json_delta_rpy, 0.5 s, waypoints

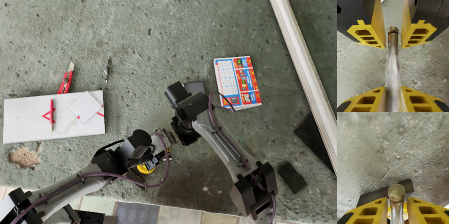R 310 -22 111, -9 10 -99, -80 -60 1, 19. L 271 31 111, 45 -59 -66, -79 -61 0, 14. Camera 59 -7 1053, 33 4 -94, 13 -99 0

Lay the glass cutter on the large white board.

{"right": {"position": {"x": 11.6, "y": -27.4, "z": 33.4}, "rotation": {"roll": 0.4, "pitch": -0.6, "yaw": 1.3}, "grip": 0.40}, "left": {"position": {"x": -9.1, "y": 12.1, "z": -1.0}, "rotation": {"roll": 0.0, "pitch": 0.0, "yaw": -0.1}, "grip": 0.04}}
